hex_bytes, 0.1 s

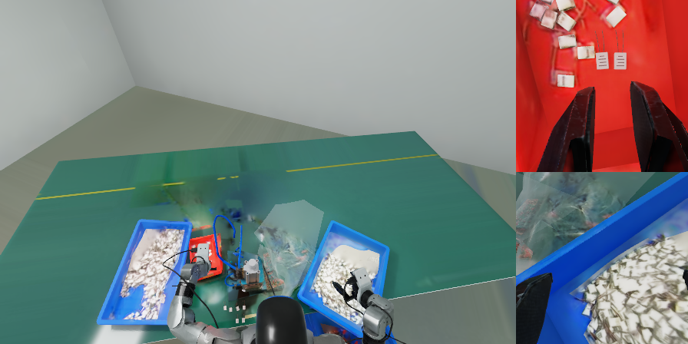R 345 897 273, -36 59 72, 92 9 38, 82. L -210 1036 374, -4 89 45, 100 0 9, 19. Camera 1094, 2 74 67, 100 -2 0

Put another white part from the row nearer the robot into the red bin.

8008008008008008000007DA7FB7BE7FA81B805C4E
